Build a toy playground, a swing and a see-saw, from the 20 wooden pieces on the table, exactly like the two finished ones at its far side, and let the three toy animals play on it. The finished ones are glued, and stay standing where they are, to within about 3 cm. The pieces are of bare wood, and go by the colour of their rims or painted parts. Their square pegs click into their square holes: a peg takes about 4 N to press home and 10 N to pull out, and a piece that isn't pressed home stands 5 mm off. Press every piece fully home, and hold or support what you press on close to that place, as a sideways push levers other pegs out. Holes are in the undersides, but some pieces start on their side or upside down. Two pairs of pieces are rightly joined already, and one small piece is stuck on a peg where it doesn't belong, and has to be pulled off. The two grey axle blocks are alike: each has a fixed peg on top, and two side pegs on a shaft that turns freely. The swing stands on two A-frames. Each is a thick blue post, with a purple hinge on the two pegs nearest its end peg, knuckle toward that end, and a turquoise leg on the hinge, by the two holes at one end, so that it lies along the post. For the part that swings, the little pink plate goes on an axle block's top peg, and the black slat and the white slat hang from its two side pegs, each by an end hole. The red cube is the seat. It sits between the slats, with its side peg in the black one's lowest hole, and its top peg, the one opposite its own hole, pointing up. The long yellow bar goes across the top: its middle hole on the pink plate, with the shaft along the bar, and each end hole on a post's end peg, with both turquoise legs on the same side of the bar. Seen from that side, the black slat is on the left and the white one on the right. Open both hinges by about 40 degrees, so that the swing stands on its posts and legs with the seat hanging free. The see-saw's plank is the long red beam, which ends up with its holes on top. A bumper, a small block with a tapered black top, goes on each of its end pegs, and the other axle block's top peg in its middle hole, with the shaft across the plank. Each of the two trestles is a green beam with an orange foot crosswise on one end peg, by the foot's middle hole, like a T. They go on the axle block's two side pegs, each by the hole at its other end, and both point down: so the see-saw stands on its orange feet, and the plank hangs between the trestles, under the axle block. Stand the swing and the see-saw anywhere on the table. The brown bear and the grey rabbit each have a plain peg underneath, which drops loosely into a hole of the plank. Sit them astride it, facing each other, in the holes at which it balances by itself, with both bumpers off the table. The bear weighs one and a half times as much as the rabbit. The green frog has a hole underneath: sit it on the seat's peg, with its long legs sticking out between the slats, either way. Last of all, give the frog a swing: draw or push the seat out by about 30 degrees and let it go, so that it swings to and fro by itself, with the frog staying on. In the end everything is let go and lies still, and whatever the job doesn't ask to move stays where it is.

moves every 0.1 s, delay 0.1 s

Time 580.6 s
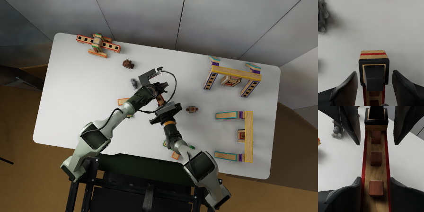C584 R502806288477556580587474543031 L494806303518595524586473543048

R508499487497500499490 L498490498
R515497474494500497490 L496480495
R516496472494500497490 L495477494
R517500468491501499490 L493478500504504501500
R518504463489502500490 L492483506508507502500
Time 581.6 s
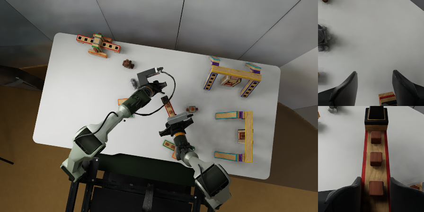C584 R517806272484569571592484536031 L491798307519591537592470526048

R531496515498513509490 L499497516513514502500
R531496516499512508490 L501496514512514502500
R533495517499512508490 L501496512512514502500
R533495517500512508490 L502496511512513503500
R530505518499509506490 L504497510513516503500
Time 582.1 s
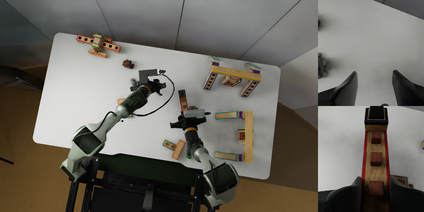C584 R532805279492568573599496515031 L492798313525585547596471503048

R526516519497507504490 L506497509514518503500
R515516513497503502490 L508498507514521503500
R506511506497501500490 L509498505514522503500
R500506501 L511499502513523502500
R498503500 L512500499513523502500
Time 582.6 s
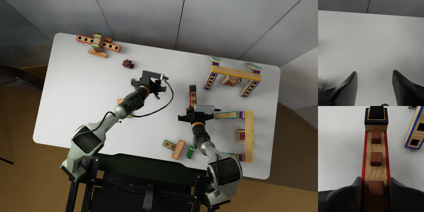C584 R541807285496568573600500505031 L495799316536576554593477470048

R498504499 L513500496512523502500
R498505498 L514501493512523502500
R499504498 L515502489511524502500
R499503499 L515503486510524501500
L514504483509524500500
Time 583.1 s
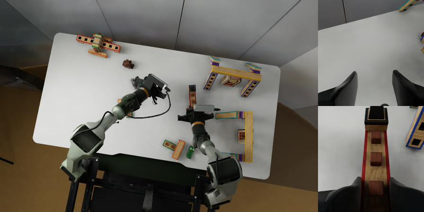C584 R541808284496569572600500506031 L501798313551569552580485442048

L514505480508523500500
L513505477507523499500
L513504475507524499500
L511504472507525499500
L510505470507525499500
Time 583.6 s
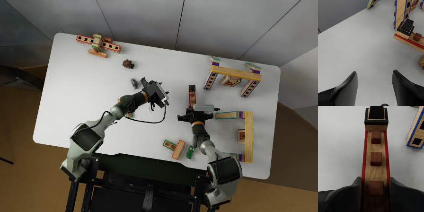C584 R540808284495569572600500506031 L507799305567563539556491418048

L508505466506525498500
L507505465505524497500
L504504475503517498500
L503503478502515498500
L501503479502513498500
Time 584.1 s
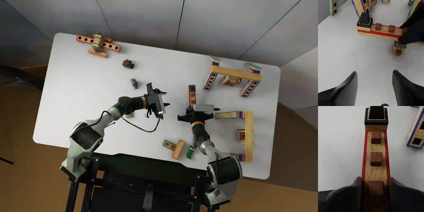C584 R540808284495569572600500506031 L511800292578559520528496404048

L500504479501513498500
L500504482501511499500
L499503485501509499500
L498503488501507499500
L498503489500506499500
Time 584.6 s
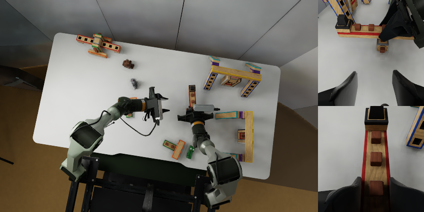C584 R540808284495569572600500506031 L512801284582557508512497401048

L498503490500505499500
L498503490500505499500
L498503490500505499500
L498502492500504499500
L498502496
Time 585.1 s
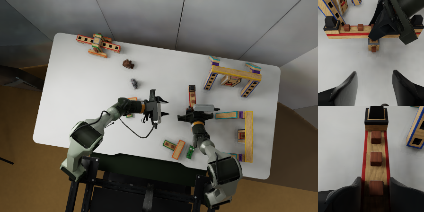C584 R540808284495569572600500506031 L512801281583556503505498400048

L499502498
L499502500
L499502500
L499502500
L499502500
hold
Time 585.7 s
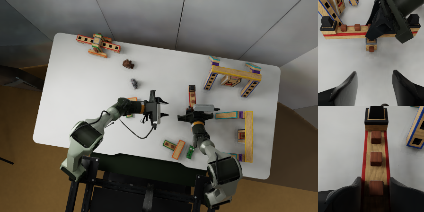C584 R540808284495569572600500506031 L511801280583556502503498400048

hold
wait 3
R500502499
R501504499
R501506499
R502505500
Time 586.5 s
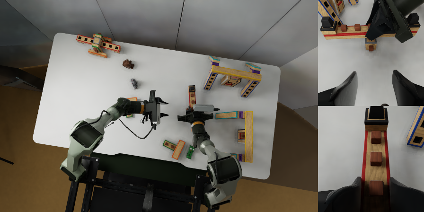C584 R541810284496570571600500506031 L511802280583556501503498400048

R501502501
hold
R501499501
R501498501
R502498501
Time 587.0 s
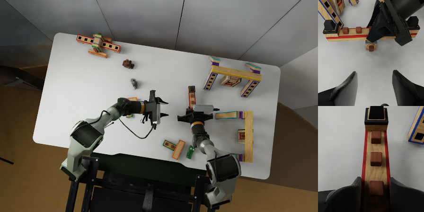C584 R540811284496570571600500506031 L511802280583556501504497400048

hold
hold
hold
hold
hold
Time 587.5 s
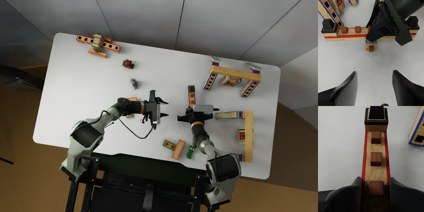C584 R540810284495569572600500507031 L511802280583556501504497400048

hold
hold
hold
hold
R499498500
R498496500
R499498500
R501501501
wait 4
R499501500
R498502500
R498502500
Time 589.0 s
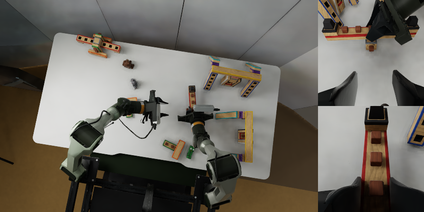C584 R541810284495569572600500507031 L511802280583556501504497400048

R498502500
R499502500
hold
R499502500
R499503500
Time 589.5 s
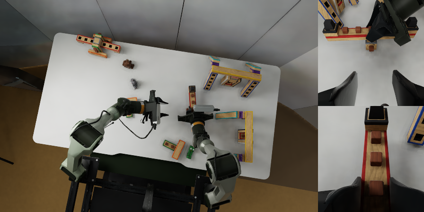C584 R541811284496569572600500506031 L511802280583556501504497400048

R499504500
R499505499
R498505499
R498502500
hold
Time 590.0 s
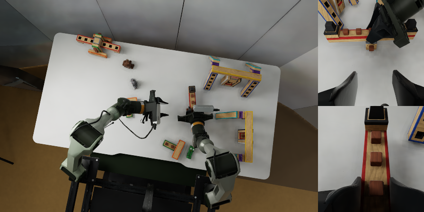C584 R541812284496569572600500506031 L511802280583556501504497400048

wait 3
R499504499
R500507497498500500490
R500509496
R500512494496500499490
R500514492495500499490
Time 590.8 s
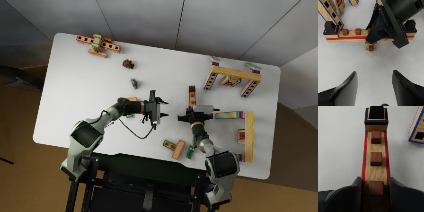C584 R541813285496569572600500506031 L511802280583556501504497400048

R500516491495500499490
R500515491495500500490
R500513492495500500490
R501512492495500500490
R501512492495500499490
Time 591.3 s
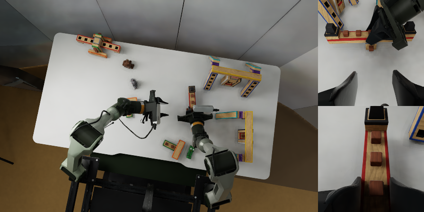C584 R541814284496569572600500506031 L511802280583556501504497400048

R500505496497500500490
R499499500500500500490
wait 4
R500488499 L497491497499499499500
R501475499499502501490 L495482494497497497500
R503462499498506507490 L492469491496494494500
R504453499498511512490 L492459491495492492500
R502452499498513517490 L491455490495491491500
R500453499498513519490 L491454490495491490500
